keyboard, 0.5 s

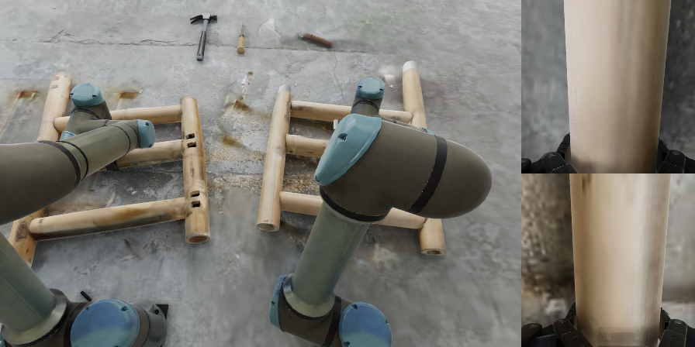R 355 883 591, 13 99 -3, 14 1 99, 74. L -498 883 555, -14 99 -4, 17 -2 -98, 77. Camera 913, 1 87 50, 100 -2 0

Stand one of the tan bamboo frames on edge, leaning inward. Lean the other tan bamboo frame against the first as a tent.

R> r34 x39 L> r34 x40
